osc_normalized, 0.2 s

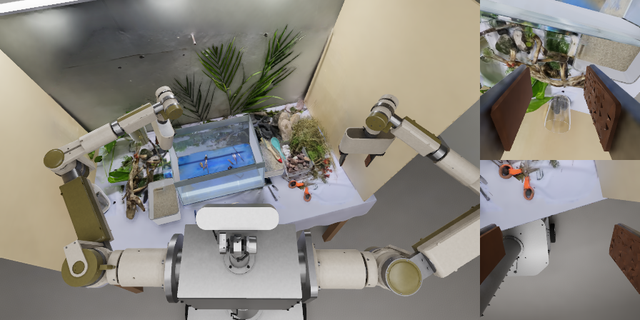R 392 -401 354, -3 0 -100, -3 -100 0, 84. L 499 333 301, -3 28 -96, -90 -43 -10, 40. Camera -148 -18 1255, 52 3 -85, 1 -100 -2

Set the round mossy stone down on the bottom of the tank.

[0.000, 0.000, 0.000, 0.000, 0.000, 0.000, -1.00, 0.246, 0.204, -0.006, -0.028, 0.065, -0.413, 0.04]
